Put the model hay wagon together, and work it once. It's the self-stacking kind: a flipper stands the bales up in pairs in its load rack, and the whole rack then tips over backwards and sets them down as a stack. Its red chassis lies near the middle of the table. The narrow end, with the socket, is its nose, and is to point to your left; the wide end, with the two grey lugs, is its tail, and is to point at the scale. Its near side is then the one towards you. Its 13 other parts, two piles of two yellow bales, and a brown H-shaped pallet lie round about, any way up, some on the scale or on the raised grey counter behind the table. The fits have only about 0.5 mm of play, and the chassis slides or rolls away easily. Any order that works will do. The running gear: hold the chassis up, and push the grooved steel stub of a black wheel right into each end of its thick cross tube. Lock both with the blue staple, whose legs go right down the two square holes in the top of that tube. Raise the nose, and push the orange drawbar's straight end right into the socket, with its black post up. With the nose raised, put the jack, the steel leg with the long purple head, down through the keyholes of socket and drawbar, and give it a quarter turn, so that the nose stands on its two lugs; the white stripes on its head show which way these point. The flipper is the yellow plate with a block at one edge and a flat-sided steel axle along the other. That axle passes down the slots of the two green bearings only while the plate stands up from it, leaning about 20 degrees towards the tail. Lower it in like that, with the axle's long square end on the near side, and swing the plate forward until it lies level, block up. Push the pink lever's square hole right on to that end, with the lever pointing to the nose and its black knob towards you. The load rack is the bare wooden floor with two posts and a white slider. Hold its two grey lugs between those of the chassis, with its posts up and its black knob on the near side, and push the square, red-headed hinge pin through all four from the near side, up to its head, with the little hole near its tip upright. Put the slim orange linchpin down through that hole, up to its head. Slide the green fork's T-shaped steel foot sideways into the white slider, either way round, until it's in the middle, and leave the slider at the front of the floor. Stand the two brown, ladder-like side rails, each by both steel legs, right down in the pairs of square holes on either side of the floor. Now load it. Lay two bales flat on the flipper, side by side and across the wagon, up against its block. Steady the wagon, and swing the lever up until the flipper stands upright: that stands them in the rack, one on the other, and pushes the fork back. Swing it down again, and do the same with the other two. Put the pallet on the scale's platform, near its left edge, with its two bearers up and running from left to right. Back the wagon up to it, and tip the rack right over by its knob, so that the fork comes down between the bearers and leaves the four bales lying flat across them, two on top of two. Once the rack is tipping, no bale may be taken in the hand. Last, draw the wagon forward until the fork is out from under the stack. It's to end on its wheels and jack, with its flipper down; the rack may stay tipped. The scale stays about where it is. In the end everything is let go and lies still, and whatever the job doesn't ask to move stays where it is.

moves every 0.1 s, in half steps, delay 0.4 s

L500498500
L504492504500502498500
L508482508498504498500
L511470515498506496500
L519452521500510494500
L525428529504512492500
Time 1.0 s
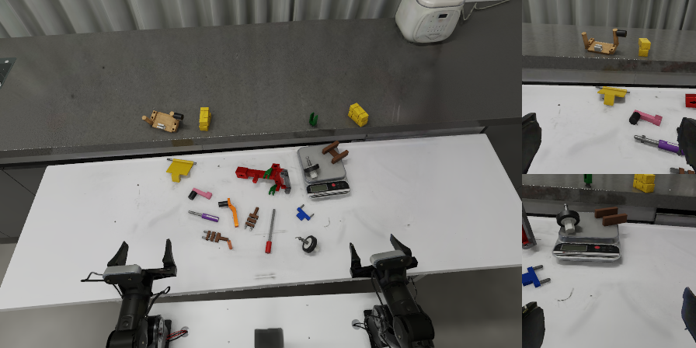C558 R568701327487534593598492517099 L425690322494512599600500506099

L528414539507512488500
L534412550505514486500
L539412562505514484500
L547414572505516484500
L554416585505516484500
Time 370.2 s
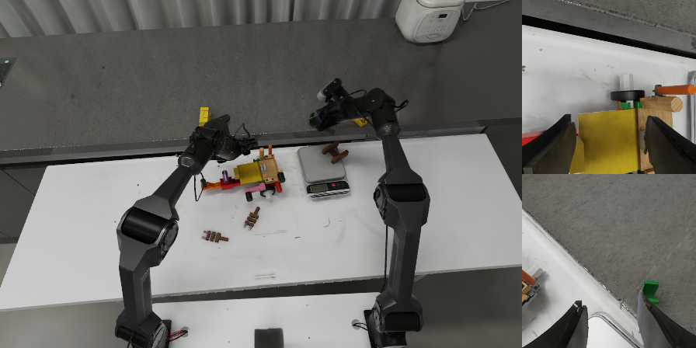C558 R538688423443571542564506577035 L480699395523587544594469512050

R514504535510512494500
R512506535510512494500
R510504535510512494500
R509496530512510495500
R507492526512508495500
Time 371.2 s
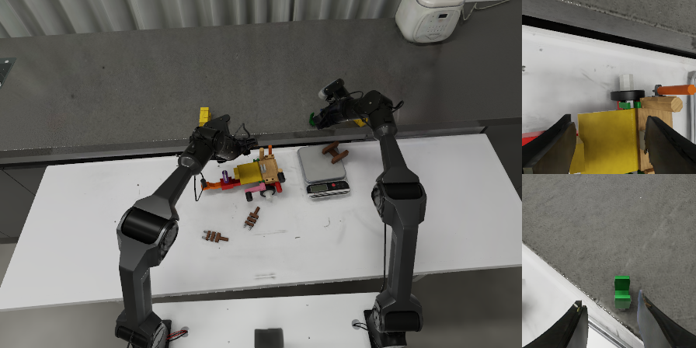C558 R541692427448572546570505571035 L480699395523587544594469512050

R505492512506504496500
R504494506
R502494502
hold
hold
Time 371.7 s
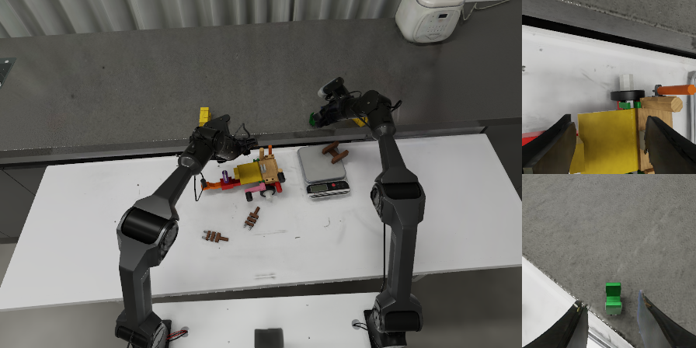C558 R541692430451571550572501569035 L480699395523587544594469512050

hold
hold
hold
R500504498
R500504498
hold
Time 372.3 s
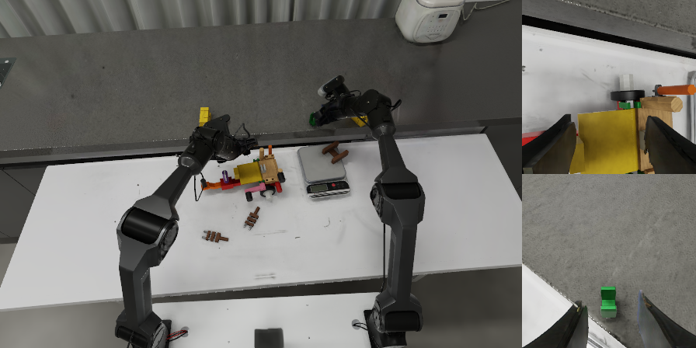C558 R541690430451571551572500569035 L480699395523587544594469512050

hold
R494514504
R490526510498502500500
R487528511
R489524514
R491514516
R491508516
R495504514
R493504514
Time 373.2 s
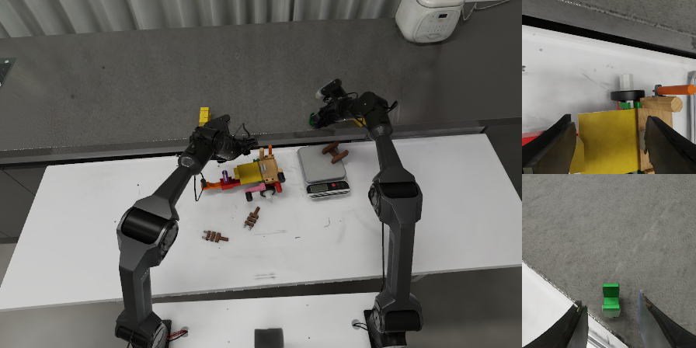C558 R540695431451573549572502569035 L480699395523587544594469512050

R493504514
R491504514
R495500512
R498494510
R500490508
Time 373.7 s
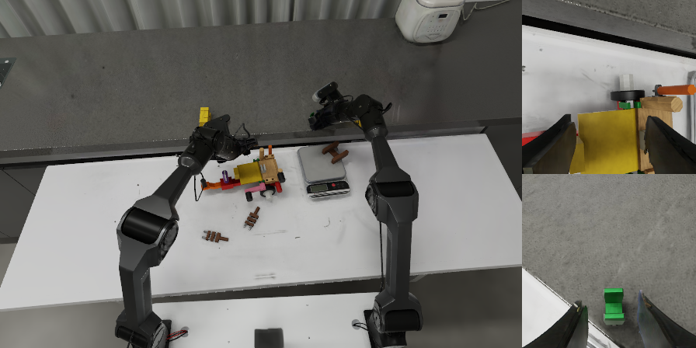C558 R539699432451573549572502569035 L480699395523587544594469512050

R500488508
R500488508504504500464
R500488508504504500464
R500492506504502500480
R500494504504500500486
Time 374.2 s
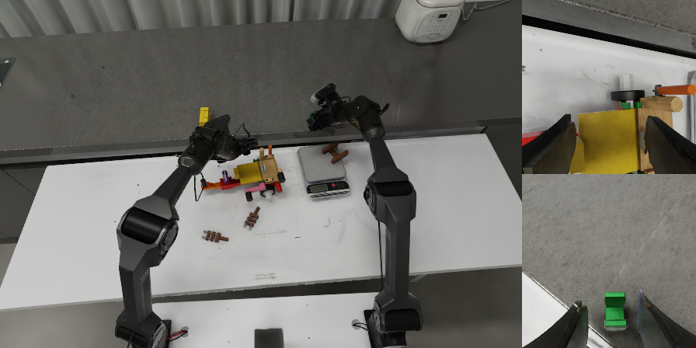C558 R538700433451573548572502569035 L480699395523587544594469512050

R500496502502500500486
R500496500500500500486
hold
hold
hold
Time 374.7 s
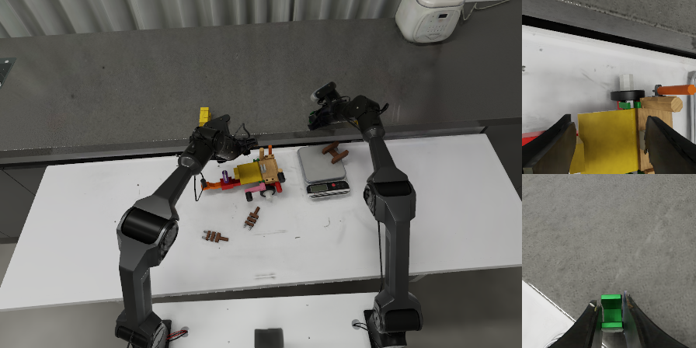C558 R538700434452572550573501568014 L480699395523587544594469512050

hold
hold
hold
R500504498
hold
hold
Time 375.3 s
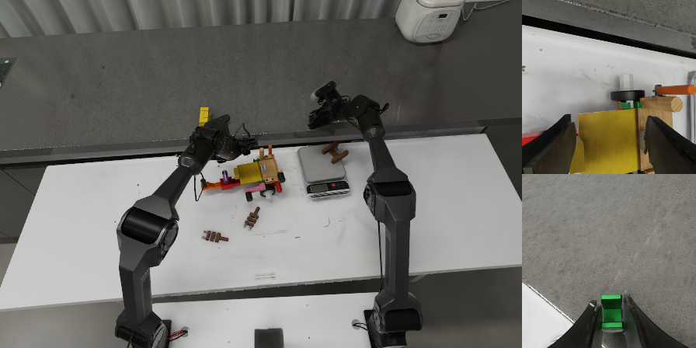C558 R538699434452572551573501568014 L480699395523587544594469512050

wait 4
R496492498
R492482494498498500490
R475478483496496500490
R459478472494494498490
R448476461494496498490
R438466455496500498490
R436460449498504498490
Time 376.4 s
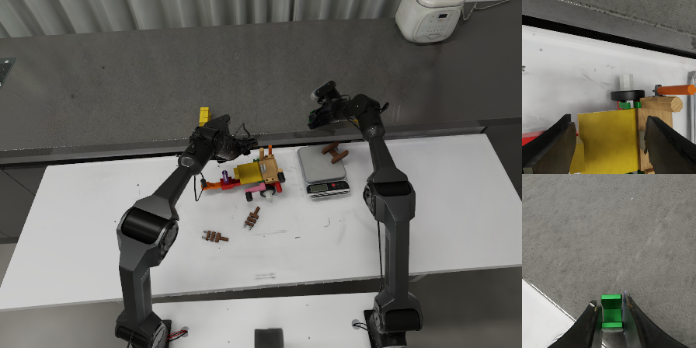C558 R537698433452572550573501569014 L480699395523587544594469512050

R438460447498508498490
R450468458500508500490
R454472454500512500490
R458476450500516498490
R457478444498518496490
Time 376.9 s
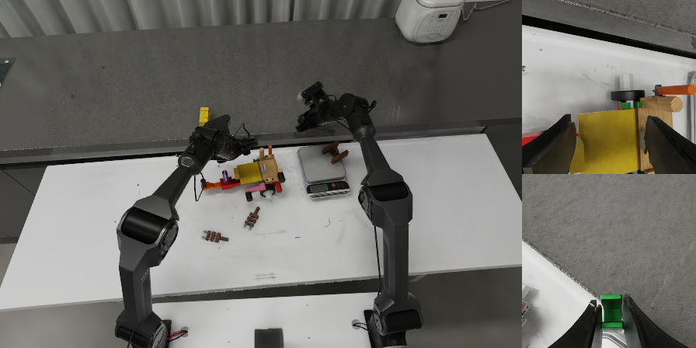C558 R524693423453576545572503569014 L480699395523587544594469512050

R470482465500512498490
R472488463502514498490
R472492453502518496490
R480496463504516496490
R480496463506514496490
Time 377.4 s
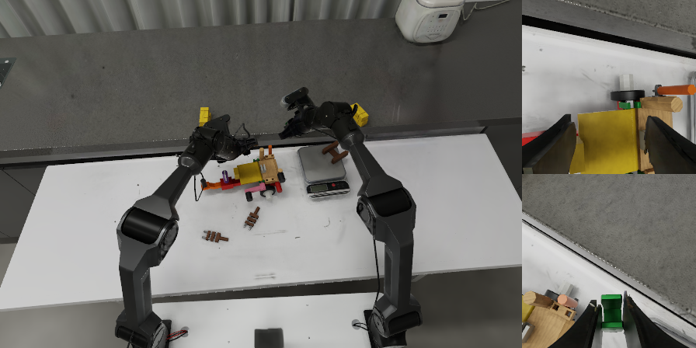C558 R514687411457578545577505564014 L480699395523587544594469512050

R480500463506516496490
R484506465506520496490
R486508467508520496490
R485510473508516496490
R489512479510516496490
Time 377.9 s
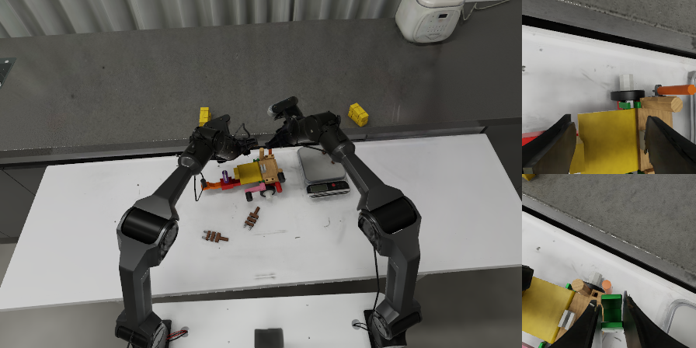C558 R508686400463580548583505556014 L480699395523587544594469512050

R491512486510512496490
R494512492510512496490
R494512498512508497490
R494512500512508497490
R494514502512506495490
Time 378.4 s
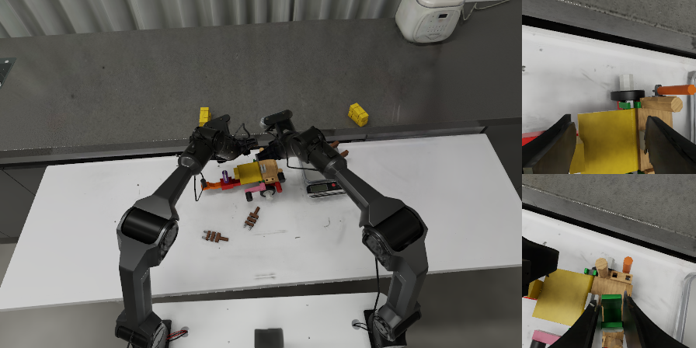C558 R504687390470580552589504545014 L480699395523587544594469512050

R494514502512506495490
R494516504512506495490
R492516506512504495490
R492516508512504495490
R492518508512504495490
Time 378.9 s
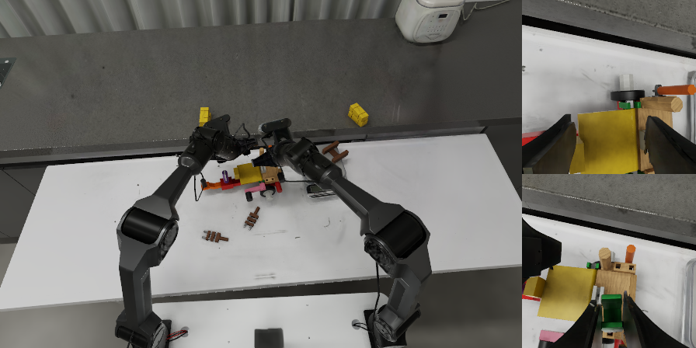C558 R504689387474579555592504538014 L480699395523587544594469512050

R492522508512504495490
R490526508512504495490
R490528510512504495490
R489530512512504493490
R491526512510500490490
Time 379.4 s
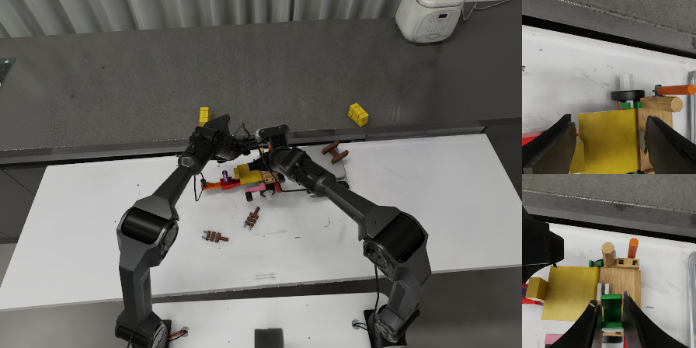C558 R502691386477577560595505530014 L480699395523587544594469512050

R493528512510498490490
R493530512508498490490
R495530514508498490490
R495532512508498490490
R496534510508498490490
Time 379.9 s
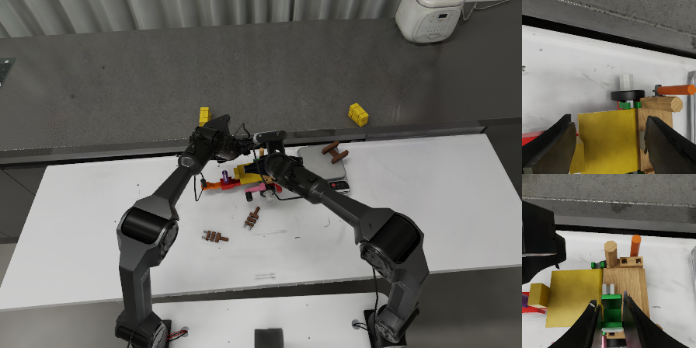C558 R500693385479574564597506524014 L480699395523587544594469512050

R498532510508498490490
R500526510507496488490
R500522510507494488490
R500518510507492486490
R500518510507492486490
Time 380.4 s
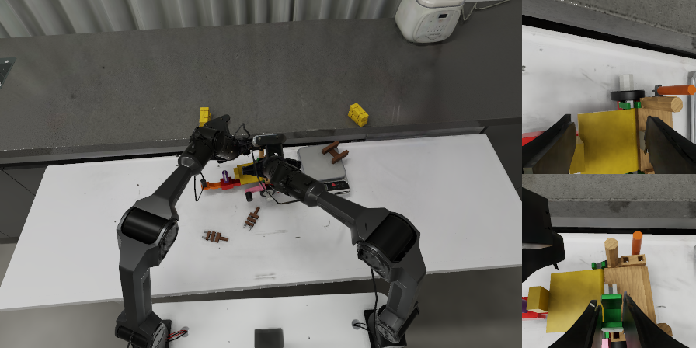C558 R499696385481573565598508520014 L480699395523587544594469512050

R502518510507492486490
R502514510507492488490
R502508506504494492490
R502502504504496494490
hold
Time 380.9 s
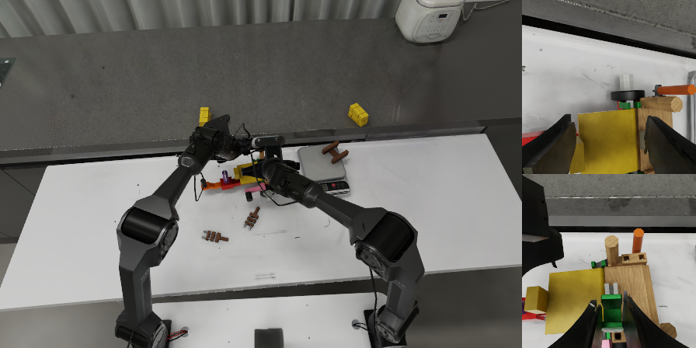C558 R499698386482573566598506520014 L480699395523587544594469512050

hold
hold
hold
R500504498498502504490 L484496493
R500506498498502506490 L469494486498498498500
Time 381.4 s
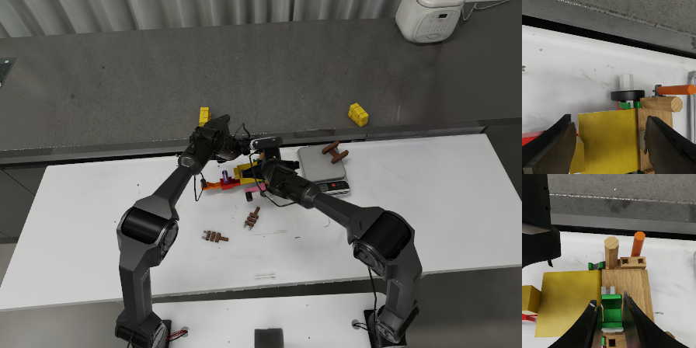C558 R499699386482572567597502523014 L480699395523587544594469512050

R498510496496500508490 L455490478
R498510496496500508490 L447486475
R498506498498500508490 L463490484
R502504500 L469492484
R504504502 L471496485
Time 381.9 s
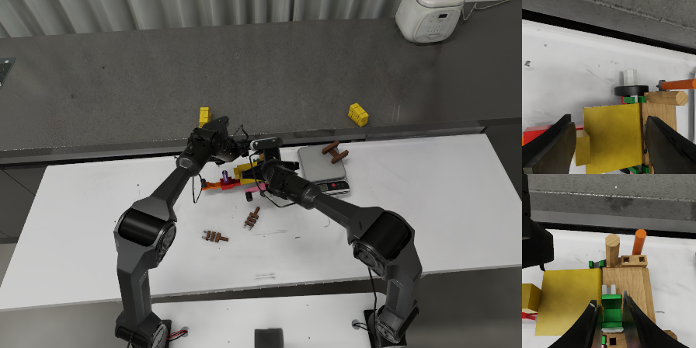C558 R499700386481572567597503524014 L477698392523587543594469512050

R506502504500504502490 L471498485
R506500506 L474498491
R506500504 L478500493
R506502504 L482502493
R504504504 L482504493
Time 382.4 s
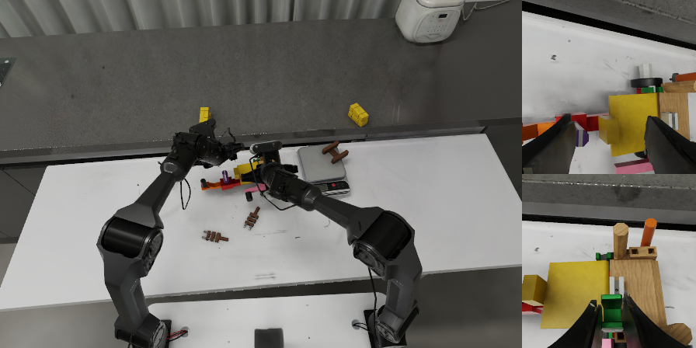C558 R498702385479573565597506525014 L470696388523587544594469512050

R504506502 L484504493
R504506502 L484504493
R504508502 L490504498
R502508502 L494506500
R502508502 L498508502
